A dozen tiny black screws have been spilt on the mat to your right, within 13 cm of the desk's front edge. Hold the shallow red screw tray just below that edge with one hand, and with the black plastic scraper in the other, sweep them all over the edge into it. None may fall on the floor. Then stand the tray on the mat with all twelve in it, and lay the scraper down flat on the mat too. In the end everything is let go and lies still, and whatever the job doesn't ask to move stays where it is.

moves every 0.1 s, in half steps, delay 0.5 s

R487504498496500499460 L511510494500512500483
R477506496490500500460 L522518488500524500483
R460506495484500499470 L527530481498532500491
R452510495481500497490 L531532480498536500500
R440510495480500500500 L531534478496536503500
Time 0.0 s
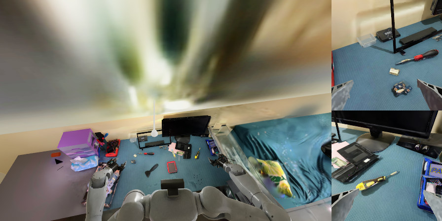C548 R604774367465558574590501543079e627694255 L408774357528558576594500465079e408731233

R438512493477500498500 L531534480498538502500
R434510494477498498500 L531530482498538500500
R432508496478498500500 L529530482498538502500
R432510496477500498500 L532528484498538502500
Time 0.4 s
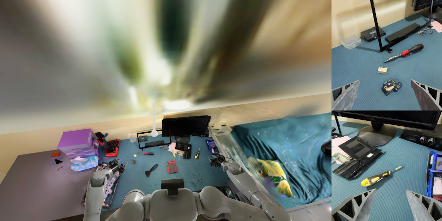C548 R600776366466564569591503541037e627694255 L412777354540557572587500451063e406729234

R432510496477498498500 L532528486498538502500
R430508495477498498500 L530524486498540502500
R432508496477498498500 L528522487498538502500
R430510495477496498500 L528520489499538504500
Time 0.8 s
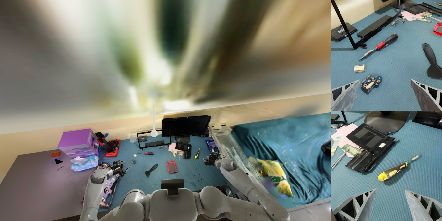C548 R588780363468577556592510539035e629695261 L420784349560558555568500426063e400725242

R432510496477498498500 L530520488499538504500
R432510496475498498500 L529516491501538504500
R434510496475498498500 L530514495500538502500
R435512498477498498500 L530510498502538502500
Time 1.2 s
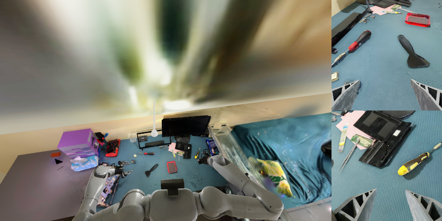C548 R575783361471586541593515535035e630698271 L427790345572559535544500410063e395722253

R435512498477498498500 L533508502504538501500e510526553
R434512496477498498500 L533506502502538502500e510518555
R434510496477498498500 L528506499501538504500
R434512494477498498500 L531504502502538502500
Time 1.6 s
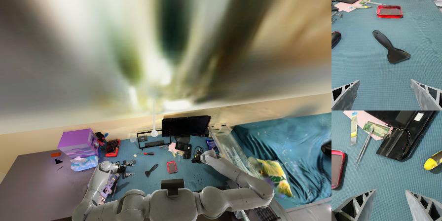C548 R564785359472592526593519531035e629700284 L433794342577562515520499402063e394722262

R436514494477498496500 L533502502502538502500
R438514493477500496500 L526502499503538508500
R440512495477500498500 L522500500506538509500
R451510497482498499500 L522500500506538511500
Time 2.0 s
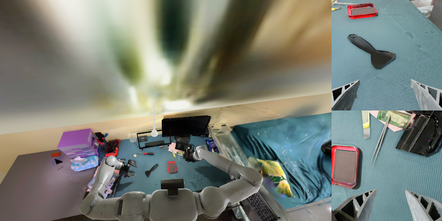C548 R552788358473596509594523526035e624703300 L439797339577563492491499400063e396729272

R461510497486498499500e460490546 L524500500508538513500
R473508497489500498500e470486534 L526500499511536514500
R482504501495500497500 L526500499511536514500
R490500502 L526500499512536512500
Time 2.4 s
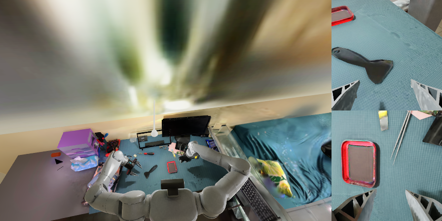C548 R540790356475596492594526521035e616705315 L445798338571565473464500407063e398728284

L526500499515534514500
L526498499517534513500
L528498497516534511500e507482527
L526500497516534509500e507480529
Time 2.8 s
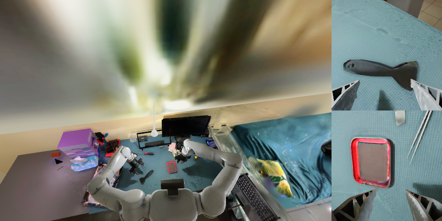C548 R531792355476595480594528517035e608704324 L450799337553574458438500421063e399724294

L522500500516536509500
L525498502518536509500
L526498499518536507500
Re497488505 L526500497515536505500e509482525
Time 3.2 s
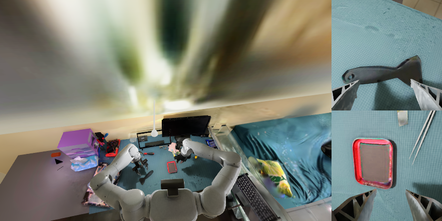C548 R531792355476595480595527517035e607704325 L455800337534583456421500439063e401723299

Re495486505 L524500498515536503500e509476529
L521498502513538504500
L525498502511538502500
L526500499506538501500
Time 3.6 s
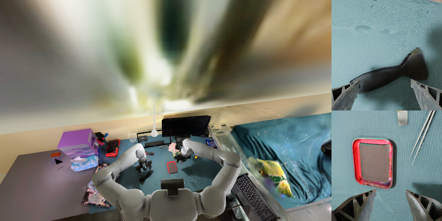C548 R531792355476595480595527517035e607703326 L459800337517590460408500460063e403720304

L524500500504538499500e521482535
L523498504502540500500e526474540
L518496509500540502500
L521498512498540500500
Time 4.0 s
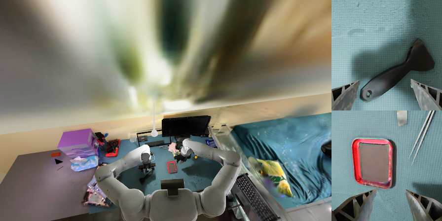C548 R531792355476595480595527517035e606702326 L463800337504594467401500486063e405718309

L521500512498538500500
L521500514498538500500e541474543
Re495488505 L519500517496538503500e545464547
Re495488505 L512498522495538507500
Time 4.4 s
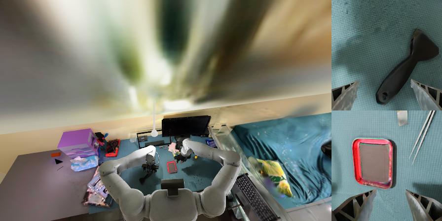C548 R531792355476595480595527517035e606702326 L468800337495595469401500515063e410716316

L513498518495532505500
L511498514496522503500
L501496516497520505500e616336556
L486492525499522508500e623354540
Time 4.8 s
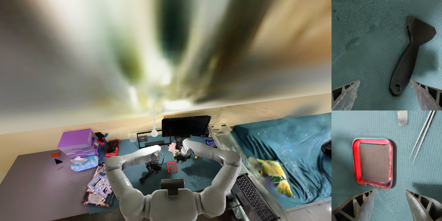C548 R530792355476595480595528517035e606701326 L472801339487594469409501542063e417713323

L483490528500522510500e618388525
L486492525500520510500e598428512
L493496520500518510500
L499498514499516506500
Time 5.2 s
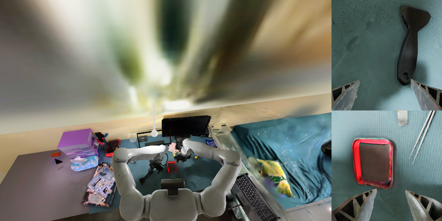C548 R531792355476595480595527517035e606700327 L477801340481593469418503557063e427704331

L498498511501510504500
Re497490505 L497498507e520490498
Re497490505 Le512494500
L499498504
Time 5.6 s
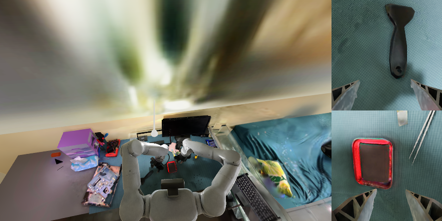C548 R531792355476595480595527517035e606700327 L477801344473591470428502569063e449682337

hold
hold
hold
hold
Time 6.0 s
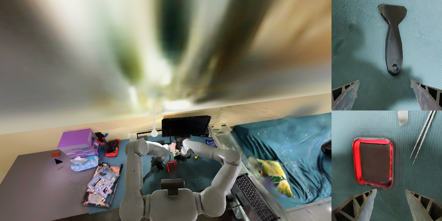C548 R530792355476595480595528517035e606699327 L477801345470591471431501573063e457679337

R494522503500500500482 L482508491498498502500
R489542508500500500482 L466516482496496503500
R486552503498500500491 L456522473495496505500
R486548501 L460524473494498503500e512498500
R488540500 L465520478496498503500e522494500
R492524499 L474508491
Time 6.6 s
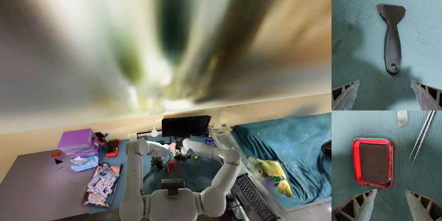C548 R530793355476595481595527517031e605699327 L476800345469591471431500573063e457679337

R495518497 L484510493
R495518497 L488514490498500500500e525502502
R495520495 L487516486e533502500
R497516494 L487512494
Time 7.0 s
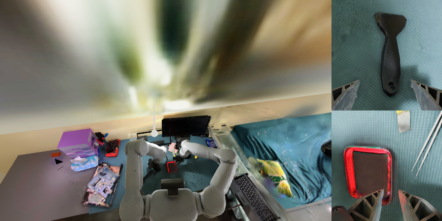C548 R528802357476595481595527518018e601704330 L469805341469589468430501571063e457679337

R499510494e493496505 L491508498
R499510494e493494505 L497508494
R498508498 L499510494e533502500
R498510498 L497510494e540502499
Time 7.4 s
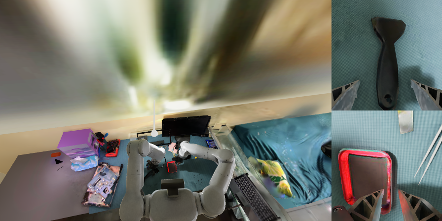C548 R527806357476595480595528518018e600706331 L466807339468589467429501571063e459679337

R497512496 L492508501
R499510494 L496508501
R499506496 L499506496
R502504498 L499502496e514502499
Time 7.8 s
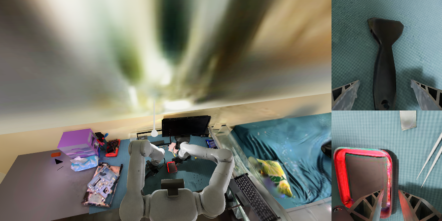C548 R526808356476595480595528517018e599706332 L464808339467589468430500571063e461679338

Le514502499
hold
hold
hold
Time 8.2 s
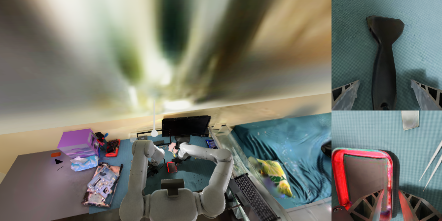C548 R526809355476595480595528518018e598707332 L464810339467589468430500571063e467679337

hold
hold
hold
L500502500
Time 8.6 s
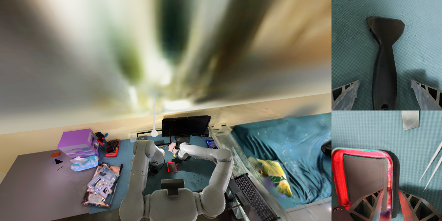C548 R526810355476595480595528518018e598707332 L464811339467589467430500571063e468679337

L502504500
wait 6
R498500500500500500483 L500502500498500502460
R498500498500500500483 L500502500498500502460
R498500498500500500495 L498502502500500500460
L496502503502500500469
L496502503502500500470
L497502505502500500470
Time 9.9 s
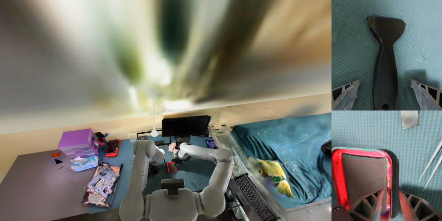C548 R526810355476595480595528517012e598707332 L464811338467588467429500571057e468680337

R500474498 L497482505502500500470
R500448498 L499464504
R518440489500512502498 L520448507504492499490e517450481
R538444475502526502498 L542444507508486497490e524444477
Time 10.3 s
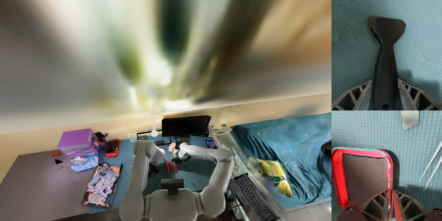C548 R526810355476595480595528517003e598707332 L465811338467588466429501571031e469680337

R556470461500534500498 L555460514511484496490
R557488459500534500498 L566478516513480495490
R541498468500524500498 L549490511509486496490
R539498468500524502498 L549490511511486496490e503488493
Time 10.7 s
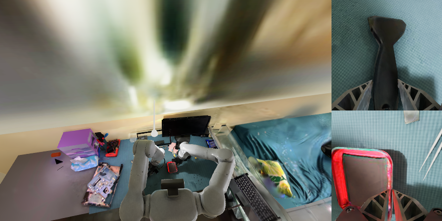C548 R527804354476595480595527516003e601704330 L465807338468588466428500570031e469676336

R548498463500532502498 L561488513513480495490e499488494
R541498468500526500498 L552488509507484495490
R541498468500524500498 L551488511509484494490
R548498463500530502498 L561488513513480495490
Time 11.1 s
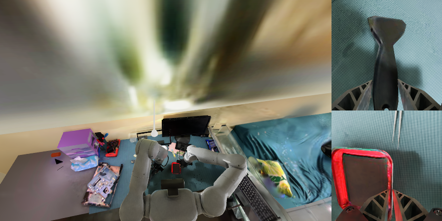C548 R535799347473595485596527497003e612701320 L475801339474591468420498560031e474670333

R541500468498526500498 L549490509509488496490e488498502
R541500466498526500498 L549490511509486496490e475502509
R548500461500530502498 L569490508511476492490
R541500466500526502498 L554490506509486494490
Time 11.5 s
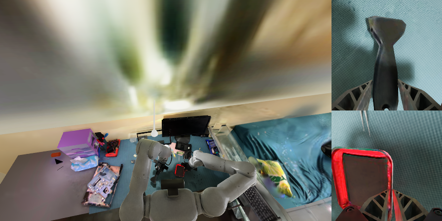C548 R544799340470595492594527477003e621701307 L487799341482594472412497548031e475668332

R539500466500528500498 L550488509509486496490e491504504
R548500461500532500498 L561488513511480494490e485508509
R538500464498524502498 L556492504507484493490
R541500466500526502498 L552492507509484494490
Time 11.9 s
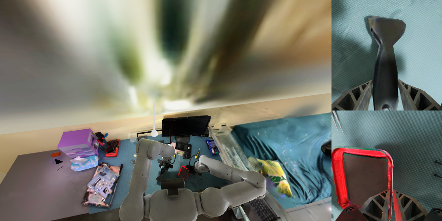C548 R553800333469595497587527460003e627701292 L498797344488597478406496535031e476667331

R548500463500532500498 L565490510511480494490e497512507
R539502466498526500498 L552488509509486496490e488516510
R539500466500526500498 L556490504507484493490
R548500461500532500498 L567490508511480492490
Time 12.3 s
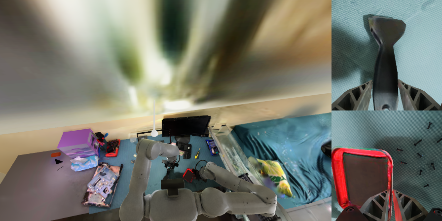C548 R561800327469595503579527445003e630701276 L509795345493598484403497523031e476667331

R541500466498526500498 L552492505507486495490
R542500466500526500498 L551492503508486497490e498524511
R548500463502532502498 L563490511511478496490e499532514
R541500466500526500498 L559492501507484493490
